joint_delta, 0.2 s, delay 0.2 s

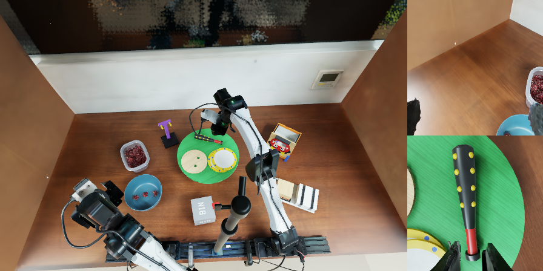R joints 22 145 157 -87 -13 -42, 476 -16 168, 15 30 -94, 91 -41 2, 16. L joints 52 30 60 -56 2 2, 128 397 340, 57 69 -45, 77 -64 1, 90. Camera -106 41 1012, 55 0 -83, -3 -100 -2

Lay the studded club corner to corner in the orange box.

R508520501513486471499 L500500500500500500501
